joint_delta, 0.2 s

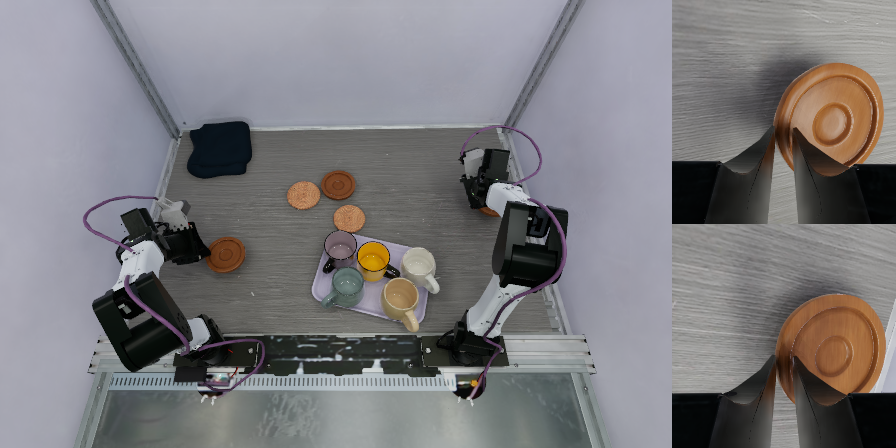R joints -11 103 62 -10 0 -27, 418 -402 57, 61 -12 -79, 19 -94 28, 12. L joints 31 74 37 -28 32 19, 252 364 69, 59 -27 -77, -2 -95 31, 15. Camera -172 -19 962, 49 3 -87, 0 -100 -3

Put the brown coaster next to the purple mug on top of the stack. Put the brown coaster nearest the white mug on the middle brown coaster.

R504480499505500507488 L495493505499494495485
